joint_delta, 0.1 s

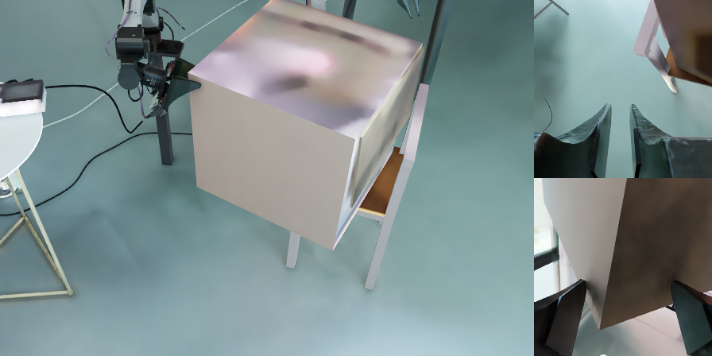R joints 12 136 128 -57 -71 103, 464 -13 833, -6 95 -30, -97 -12 -20, 87. L joints 106 82 83 -75 62 100, 49 598 865, 81 37 -46, 17 -89 -42, 19. Camera 1708 303 1802, -68 -6 -73, -12 99 4

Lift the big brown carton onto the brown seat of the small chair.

R548536537629519538500 L500500500500500500501
